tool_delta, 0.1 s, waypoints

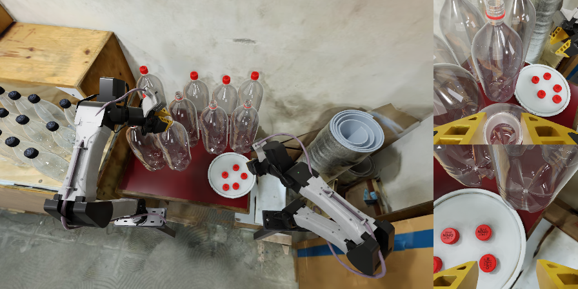R 166 763 352, -34 75 56, 86 0 51, 43. L -160 567 412, 80 53 29, 37 -4 -93, 25. Camera 913, 1 87 49, 100 -1 0

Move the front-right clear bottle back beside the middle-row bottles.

R499500500500499499501 L511504496500505504493
